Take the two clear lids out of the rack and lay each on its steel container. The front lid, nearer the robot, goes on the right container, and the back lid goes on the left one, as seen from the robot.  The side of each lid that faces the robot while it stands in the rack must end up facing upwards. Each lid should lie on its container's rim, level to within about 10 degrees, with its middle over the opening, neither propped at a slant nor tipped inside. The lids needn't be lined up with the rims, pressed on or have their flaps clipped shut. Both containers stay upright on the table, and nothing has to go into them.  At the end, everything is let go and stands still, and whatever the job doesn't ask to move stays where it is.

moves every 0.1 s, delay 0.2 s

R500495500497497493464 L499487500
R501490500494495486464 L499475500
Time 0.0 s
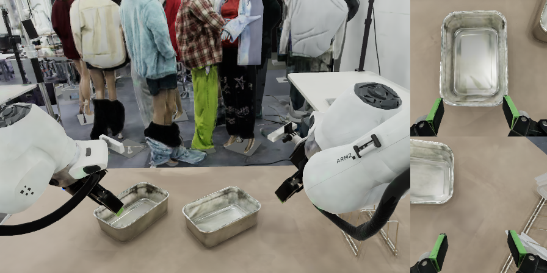C524 R546610410480584551581484557081e590504283 L433616411518587545581513442081e384504291

R502484501493495482466 L496466499
R503485500494495483476 L494468499
R502490499494495484486 L491472500
R503489500493495483495 L490472500
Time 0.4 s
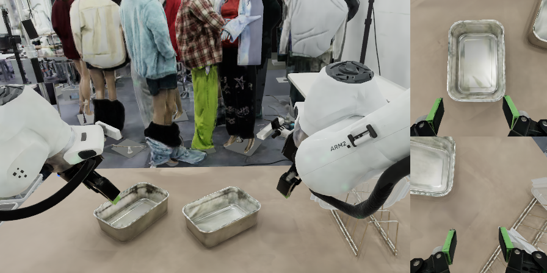C524 R546606410493590544572474564054e588504282 L432606412518587545581513443081e381504285

R502488501493494483500 L488472499
R503488501493494483500 L488472499
R504490501494494484500 L487473499
R504490501494495483500 L485473499
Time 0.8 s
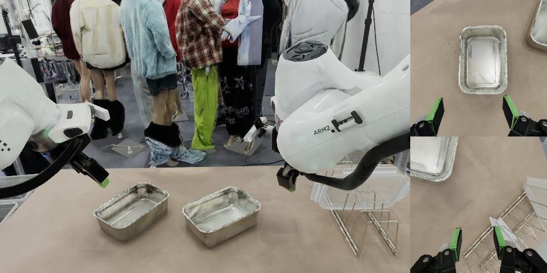C524 R547602409512593535558465573044e586504284 L428595412518587545581513443081e377506278

R504489500493495483500 L483474499
R505489500493494483500 L483474500
R505489500493494484500 L484475500
R505490499494494483500 L483475500
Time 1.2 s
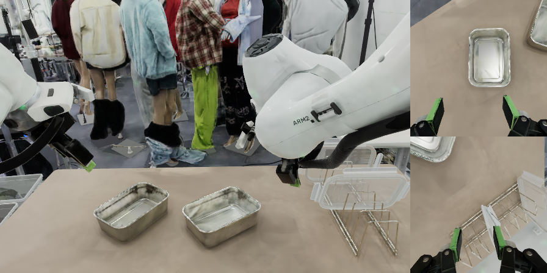C524 R548598409532591528542460582044e583504289 L422584412518587545581513443081e374507272

R505489498494494483500 L482475499
R506489498494494483500 L481475499
R507491498494495485500 L483478500
R506493499495496487500 L485482500
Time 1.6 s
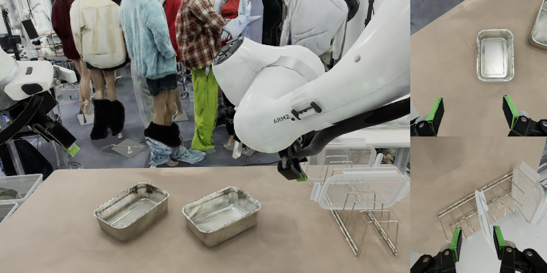C524 R551594408550583524524460589044e581505296 L415573412518587545581513443081e372509268

R504494500496497490500 L488486500
R503496500498498494500 L493492499
R502497500498498496500 L494493499
R503497499498498495500 L495493500
